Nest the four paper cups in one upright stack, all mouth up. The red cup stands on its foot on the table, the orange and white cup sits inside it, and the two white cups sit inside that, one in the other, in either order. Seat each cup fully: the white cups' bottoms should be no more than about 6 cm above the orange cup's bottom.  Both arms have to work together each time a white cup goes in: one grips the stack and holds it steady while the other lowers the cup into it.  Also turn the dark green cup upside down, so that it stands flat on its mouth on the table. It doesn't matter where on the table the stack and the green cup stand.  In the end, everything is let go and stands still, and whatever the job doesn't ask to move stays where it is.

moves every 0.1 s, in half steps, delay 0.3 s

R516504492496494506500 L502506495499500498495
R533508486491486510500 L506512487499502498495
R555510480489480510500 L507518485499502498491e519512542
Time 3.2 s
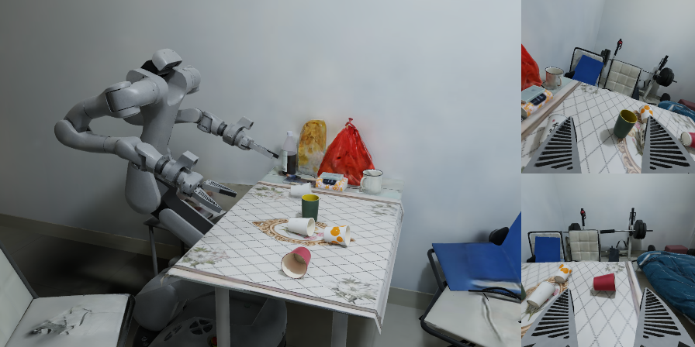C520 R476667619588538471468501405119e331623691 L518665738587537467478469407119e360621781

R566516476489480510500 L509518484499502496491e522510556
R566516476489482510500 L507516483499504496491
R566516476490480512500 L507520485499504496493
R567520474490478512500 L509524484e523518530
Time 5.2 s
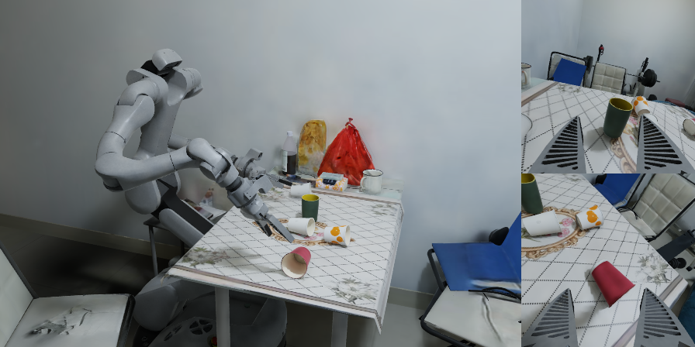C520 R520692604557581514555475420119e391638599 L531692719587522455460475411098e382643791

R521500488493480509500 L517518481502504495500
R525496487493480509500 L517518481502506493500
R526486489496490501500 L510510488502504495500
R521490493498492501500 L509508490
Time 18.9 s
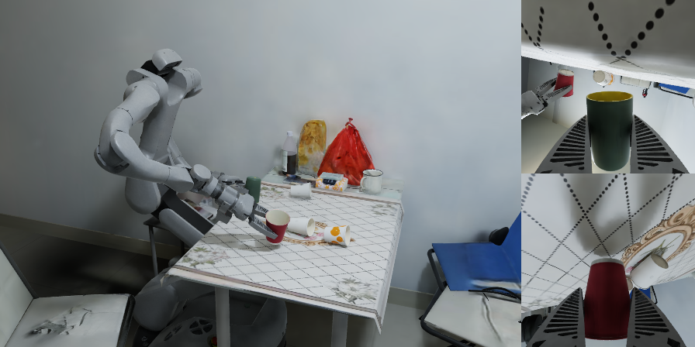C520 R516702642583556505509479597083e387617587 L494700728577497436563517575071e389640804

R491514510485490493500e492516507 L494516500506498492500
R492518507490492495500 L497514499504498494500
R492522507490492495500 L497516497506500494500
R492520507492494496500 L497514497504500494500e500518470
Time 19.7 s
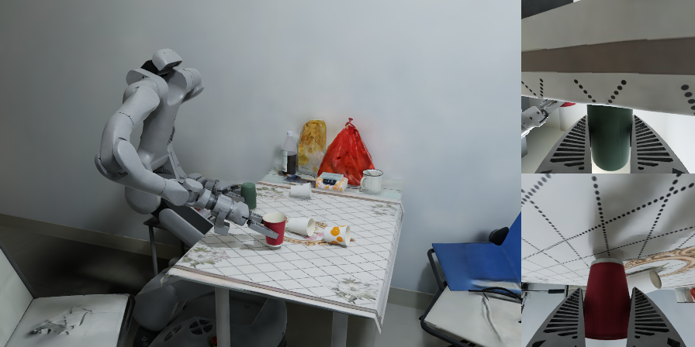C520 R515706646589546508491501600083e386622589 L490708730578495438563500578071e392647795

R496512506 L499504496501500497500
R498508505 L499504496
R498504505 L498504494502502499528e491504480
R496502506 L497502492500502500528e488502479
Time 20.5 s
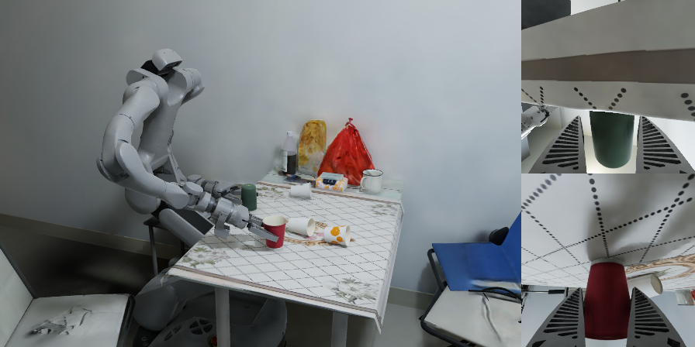C520 R516709646589546507491501600083e386623590 L490709729578494438562498578096e391649790

R496500506
R496500506
R496500506
R496500506
R496502506
R499500503
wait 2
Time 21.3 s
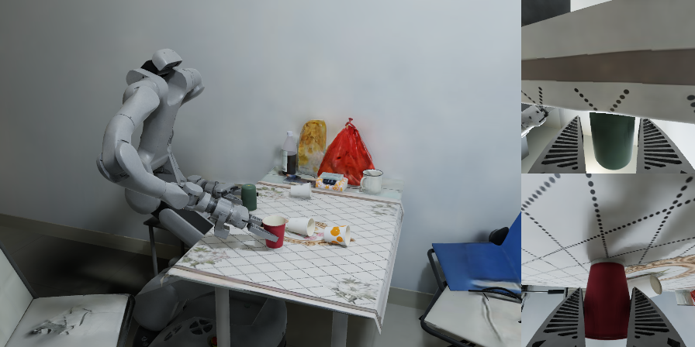C520 R515709646589546508491501600083e386623590 L490709729578493438562498579097e391649790

hold
R499500498500500500535 L481500519500496506500
R499500498500500500535 L463498539500492513500
R499500498500500500521 L460490559502488516500
L467482569502486518500
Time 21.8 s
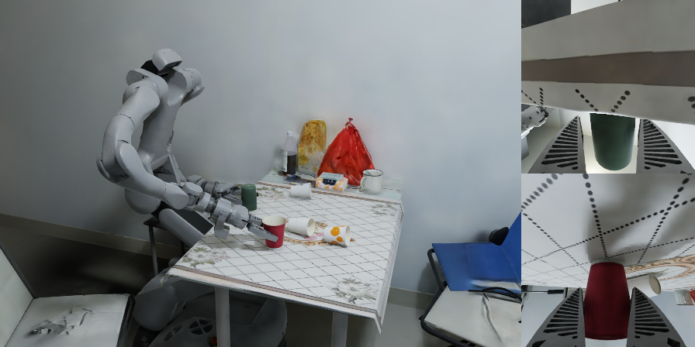C520 R515709646589546508491501600090e386624590 L490709730579494438562498579097e389648790

L474480564502488518500
R492488501499502503500 L494474560501490521500
R485478499 L513468561502488523500
R483474495497504503500 L520464561502488525500
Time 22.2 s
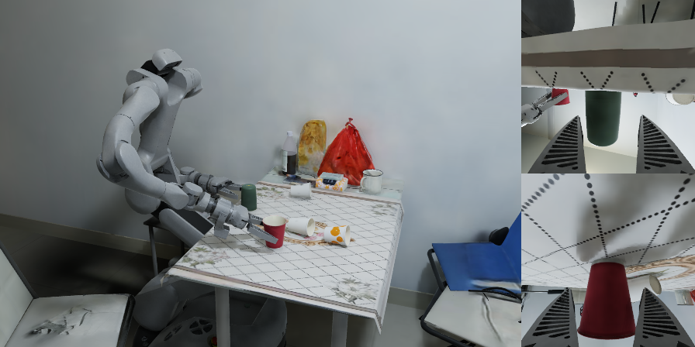C520 R515709646589546508491501600116e386623590 L484707740583503444555504583098e378637793

R487468492497506503500 L529466551502490525505
R490460495498506505500 L543468542504492522505
R489460493496506506500 L549468536504492522500
R496472495497504503500 L530478519501496515500
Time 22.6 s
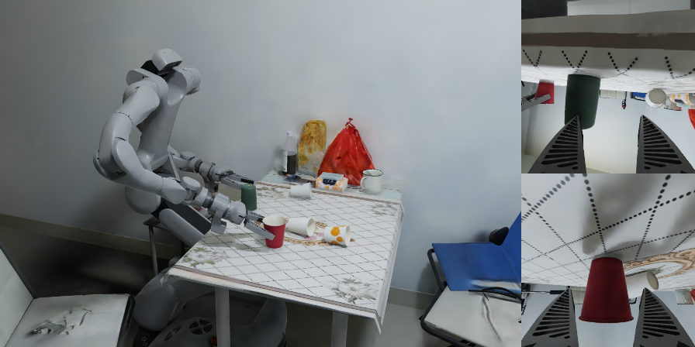C520 R512705646588547506493501600116e384621589 L488701752586518452547510588098e368622799

R509476497499506503500 L533482509501498515500
R516472496498508505500 L553482517502496518500
R520466503498506505500 L565472515503496520500
R517476505 L537482502503498514500
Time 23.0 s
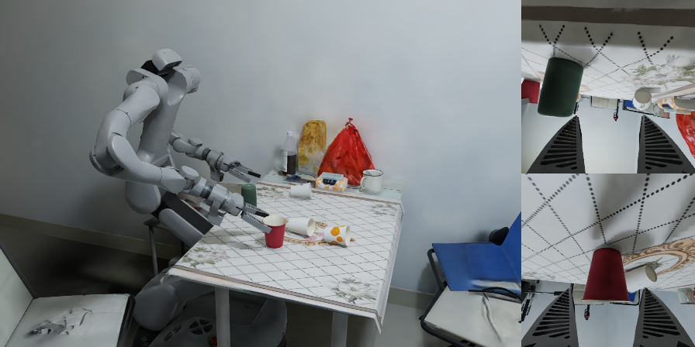C520 R510699646587550502496503600116e383618588 L496697759585530457541514590102e366611804

R528480507499504503495 L540486494503500514500
R539484507499508504495 L558488503504498518500
R548476515501506504494 L571480498505498520500
R531484510 L543486489502500512500e540510535
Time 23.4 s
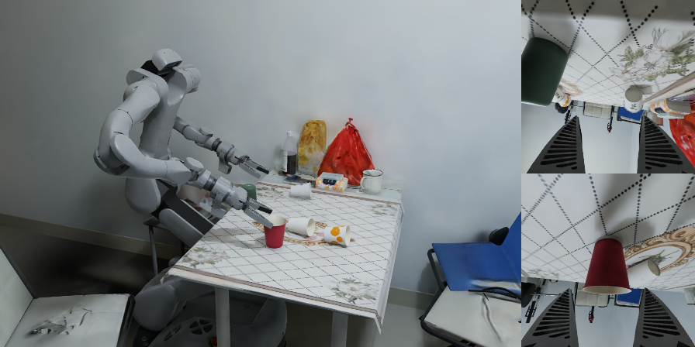C520 R513695646585553498500503600116e387618588 L507694763582541461536516592102e369607811

R539490509499504503500 L543490485502502512500e551518537
R551498512499508504500 L559492494504500518500
R564490519501508504500 L574486488505500520500
R541492515 L547488483504502511500
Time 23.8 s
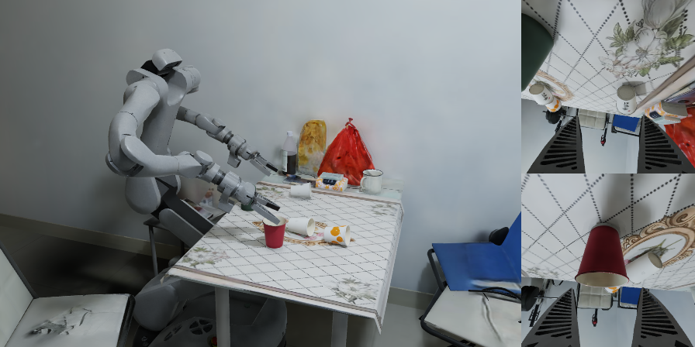C520 R519692648583556495504503600109e396621588 L518692765578552465531517593102e377610818

R543494514500502500500 L551490482506504511500
R552504513501506504500 L563496486507502519500
R562500518501508504500 L579492489510502522500
R568500523501506504500 L581490490514502521500
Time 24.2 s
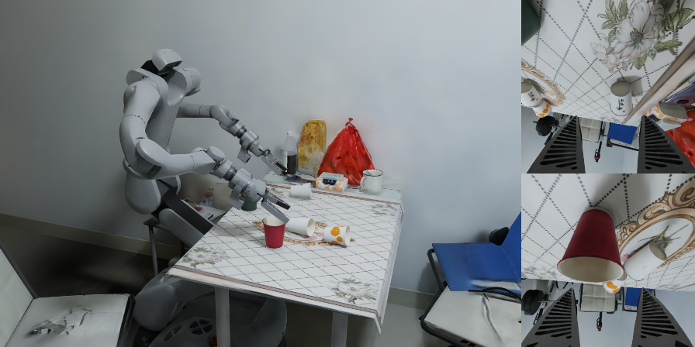C520 R528692650581558492509502600109e408625591 L528692765571562468528517595102e393618824

R573504525504508505500 L587490492516502522500e687474529
R560502519503506503500e554522538 L572490493512504517500e655438530
R554504521503506503500e546520539 L564490507515502514500
R543518521505508507500 L544498499512502517500
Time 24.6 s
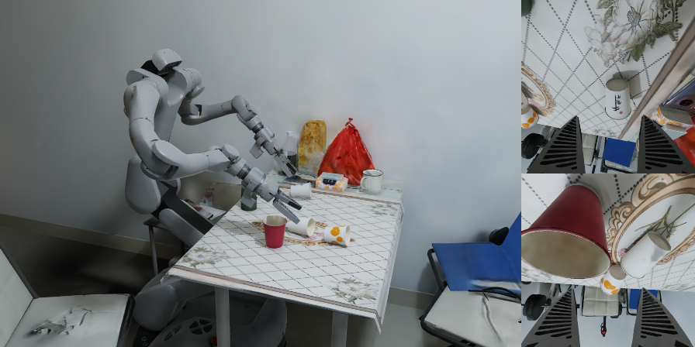C520 R540694653578561488514501599109e420629597 L540694763559576473524515596102e419625827

R541514519506506506500 L546492503511502513500
R537506514504504505500 L541492502510502509500e582426492
R531502510503506503500 L530494502510500509500e571434490
R527500510505506502500 L522496503510500509500
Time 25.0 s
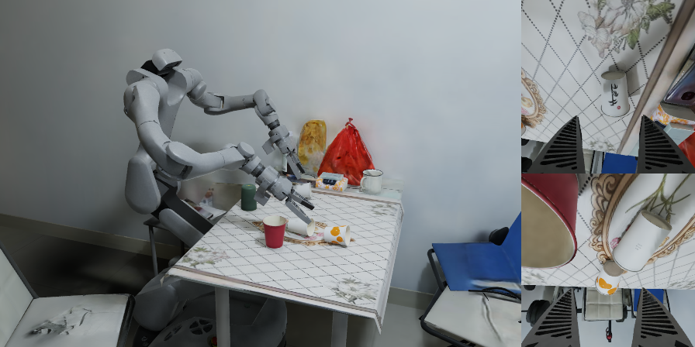C520 R550696656576563486520498598109e430632604 L550695763547586479524510596102e446614830

R522500507505506502500 L522492503508500506500
R519498506505504502500 L520490503506500504500
R517496507 L515492501504500505500e528504488
R517496505503502501500 L515492499503500503500e523520487
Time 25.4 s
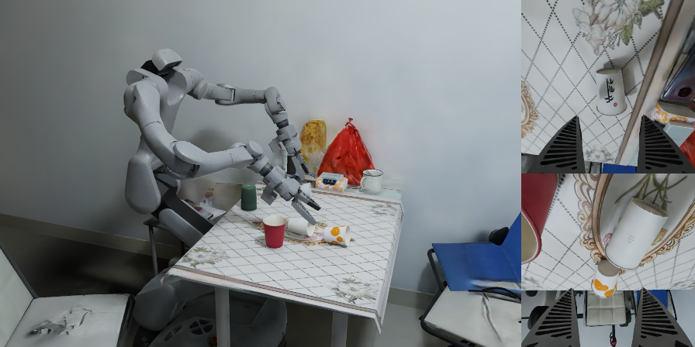C520 R555697658574566485523496597109e435633608 L553696763540590484524506597102e459603828

R515498505503504501500 L514490491501502504500
R513496506503504501500 L511494494
R512498504 L513492500503500503500e519504489
R509496501 L503498497e514508493
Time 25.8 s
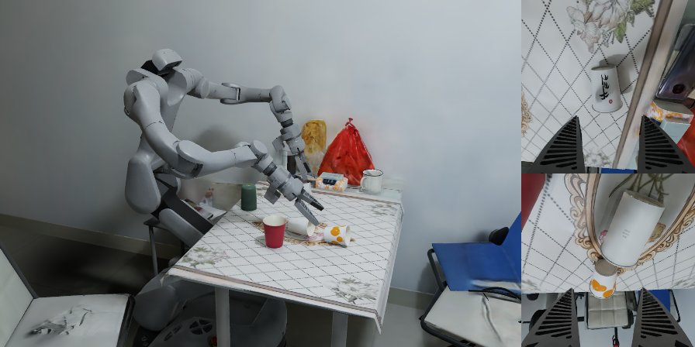C520 R558698659573567485526495597109e437633610 L555697764536592488524503597102e465601826

R504494501e508490497 L506492492
R504494501 L500498494
R504494501 L496502495
R503496501 L494502496
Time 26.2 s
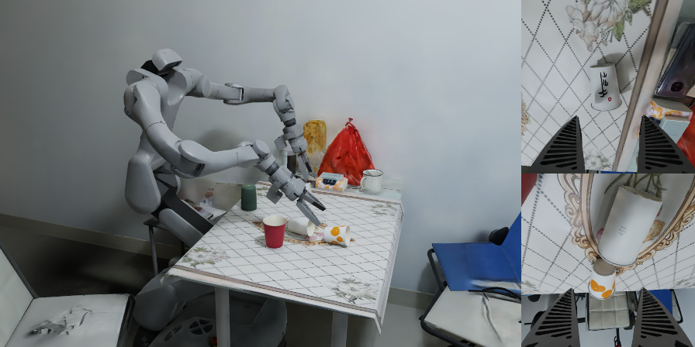C520 R559698659572567484527494596109e438634612 L557696765535593490524501597102e468602824

L495502498
L495502498
L495502498
L494502496
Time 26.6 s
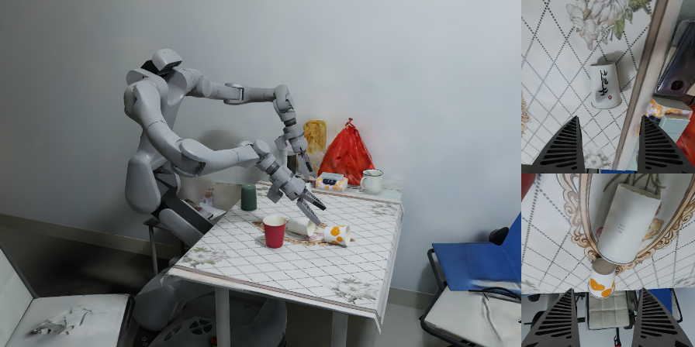C520 R560698659572567484527494596109e439633611 L558696764535593490524501597102e468602824

L494502496
L496502495
L496502495
L496502495
L495502498
L495502498
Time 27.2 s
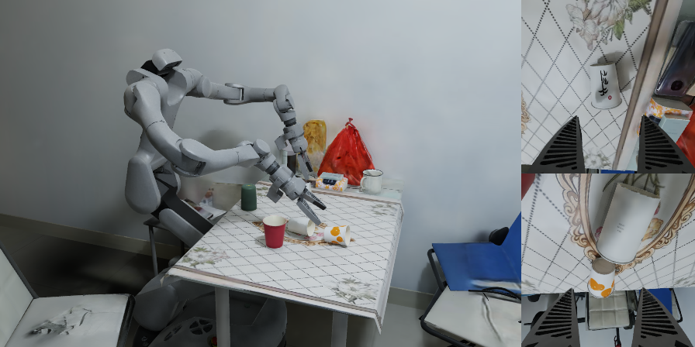C520 R560698659572567484527494596109e439632611 L558695764535593490524501597102e468602824

R513514493499504504500 L496516495501498510500
R525530487499508509500 L495532493504494518500
R540542486497508510500 L516528490506492517500
R546546486497508510500 L521538482505492520500
R535536490498504507500 L520526478501494515500e559504456
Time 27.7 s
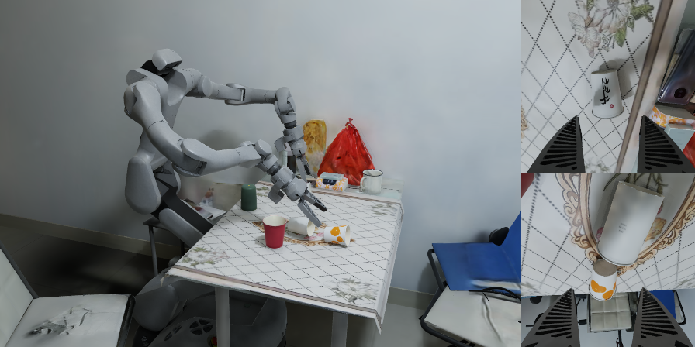C520 R561700658570569482529495595109e441633613 L555700765529595492523501597102e472602822

R535536492499502503500 L522528477498496507500e542496468
R542546487499502503500 L524538489499494504500
R536544489 L514542493501496504500
R518522496498500501495 L505522490499500503495
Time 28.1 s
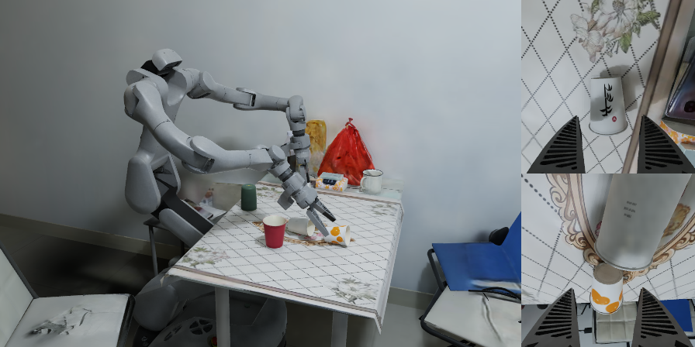C520 R569708655565572478534497594109e447633621 L556710763517599497519499598102e483606813

R504506501498498501495 L499508492499500503495e509490495
R501502502498498501494 L499502496501500502494e506488500
R500500500500498500494 L506492500499498498494
R500500500500498500494 L502496499497498499494
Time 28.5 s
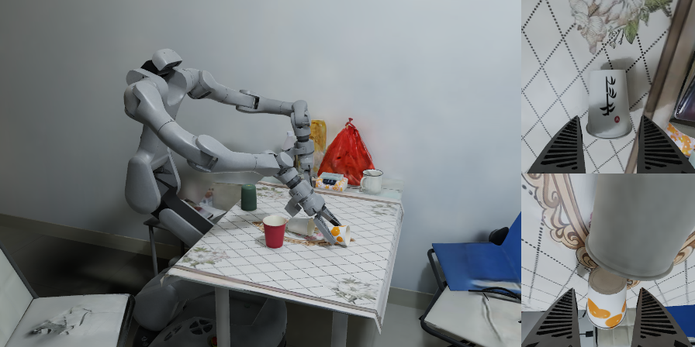C520 R574715653564573477536498593105e450634627 L558716762514599498518499598098e486608809

R499500498498500501494 L497500497498500501494
R500500500498500501494 L497502499500500500494
R500500500500500500494 L497500499500500500494
R501500497500498500494 L497502499500500500494
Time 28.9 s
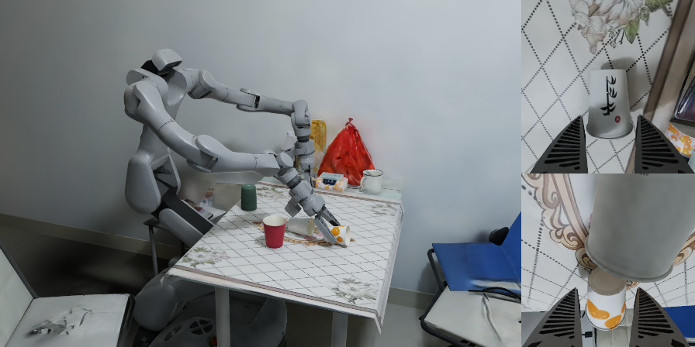C520 R574715653564573478535498594096e450634627 L559716762515599498517499599088e487607809

R501500497500498500494 L497502499500500500494
R500498500500500500494 L498502501500500500494
R500498500500500500494 L498502501500500500494
R500498500500500500494 L498500501500500500494
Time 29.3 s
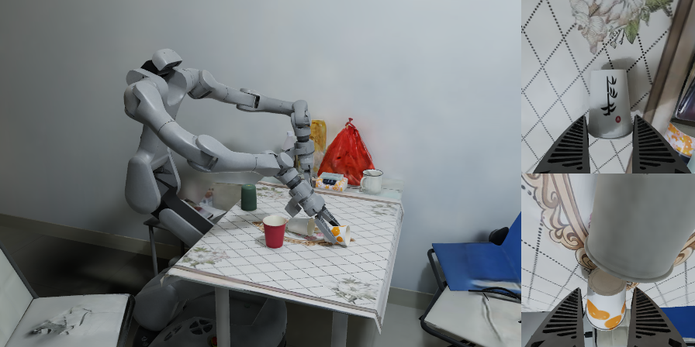C520 R574715653564573478535498594086e450634627 L559716762515599498517499598078e487607809

R501498502500500500494 L498500501500500500494
R501498502500500500494 L500500500500500500495
R500498500500500500494 L500502500500498500507
R500498500500500500494 L498502501
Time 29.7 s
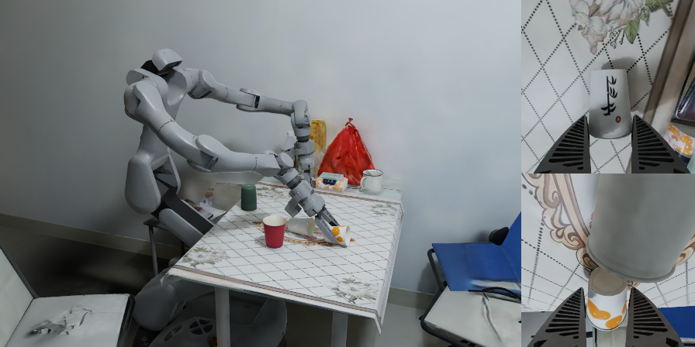C520 R574715653564573478535498594077e450634627 L559716762515599498518499598075e487607809

R500498500500500500494
R500498500500500500494 L497500497
R499498498500500500495 L497500497
R499500498498500501494 L497500497
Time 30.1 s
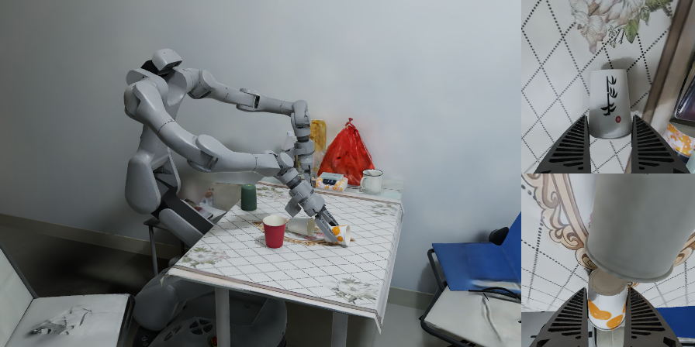C520 R574715653564573478535498594068e450634627 L559716762515599499517499599075e487607809

R499502498498500501495 L497500497
R500500500500500500495 L497502497
R499488498500492500507 L497476492497502497500
R497480499500484500500 L495456487494504494500
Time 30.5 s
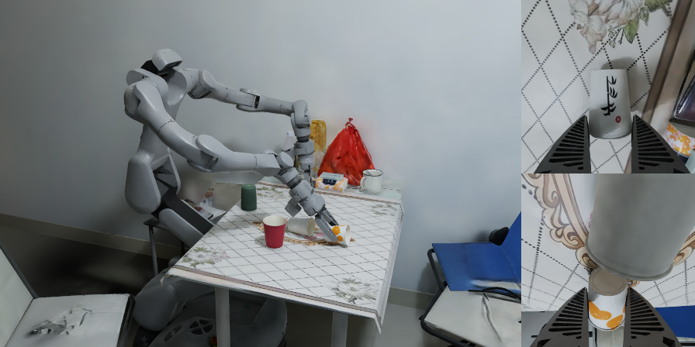C520 R574715653564573477535498594066e450633627 L559716763515599499517499599075e487606810

R498482494497488499500 L495466493495504493500
R492476490497484499500 L490466489497502492500e483462523
R488464491498474501500 L489450481495504491500e480454526
R492466484498478501500 L498458488497502492500
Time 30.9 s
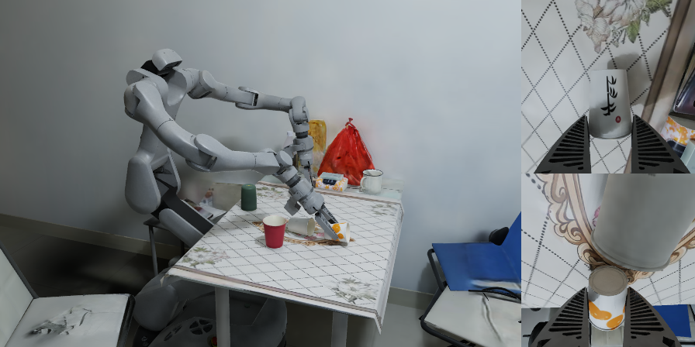C520 R574712653565573481530498595066e449632623 L559710760518598496519501598075e485604812

R496480482497488499500 L498486501
R495490491497492499500 L494502502
R496492495498492501500 L496504499
R498490494498492501500 L496502499
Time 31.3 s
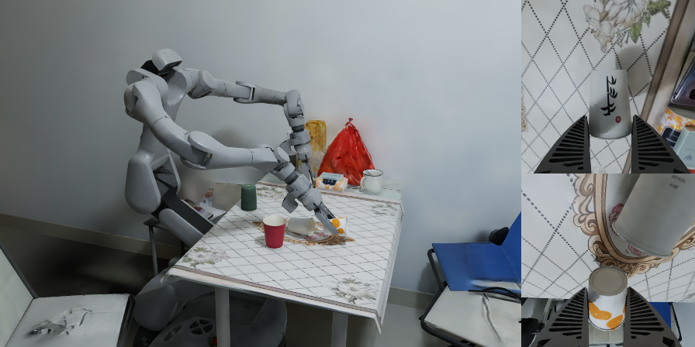C520 R573707653567573490517498599066e447628614 L558703758523597493521502598075e482598816

R498490494500492500500 L495502498
R497496497 L497502497
R499500496 L497502499
L496502499
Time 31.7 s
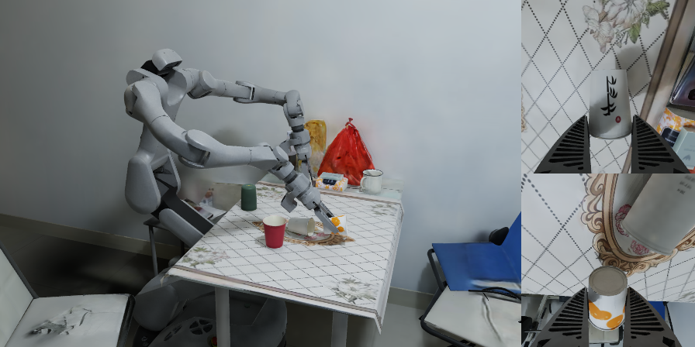C520 R572705652568573493512498599066e446626612 L558703758523597494520502598075e482598816

L497502499
L497502499
L497502499
L497502499
L497502499
L497502497
L497502497
